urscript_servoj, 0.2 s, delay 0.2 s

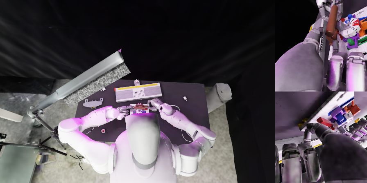R joints 45 -45 19 95 -103 -1 -16, 426 -53 29, 1 48 -88, -100 -5 -4, 0, tips -37 -91 191, -38 -96 191, -26 -79 97, -5 -80 91, 14 -85 82. L joints 77 -58 -20 104 23 -15 -16, 388 82 90, 20 -98 -5, -1 5 -100, 35, tips -44 80 194, -43 125 194, -22 83 95, -3 85 90, 15 90 78. Camera 7 29 1301, 40 1 -91, 1 -100 -1
servoj([0.7829, -0.7878, 0.3392, 1.6517, -1.7996, -0.0125, -0.2835]) # right
rq_move(255) # right
set_thumb([-0.037, -0.091, 0.191]) # right
set_index([-0.038, -0.096, 0.191]) # right
set_middle([-0.026, -0.079, 0.097]) # right
set_ring([-0.005, -0.080, 0.091]) # right
set_little([0.014, -0.085, 0.082]) # right
servoj([1.3482, -1.0183, -0.3483, 1.8105, 0.3991, -0.2672, -0.2772]) # left
rq_move(163) # left
set_thumb([-0.044, 0.080, 0.194]) # left
set_index([-0.043, 0.125, 0.194]) # left
set_middle([-0.022, 0.083, 0.095]) # left
set_ring([-0.003, 0.085, 0.090]) # left
set_little([0.015, 0.090, 0.078]) # left

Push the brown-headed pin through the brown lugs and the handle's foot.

servoj([0.7835, -0.8062, 0.3429, 1.6614, -1.7932, -0.0084, -0.2767]) # right
rq_move(158) # left
set_thumb([-0.044, 0.081, 0.193]) # left
set_index([-0.043, 0.124, 0.194]) # left
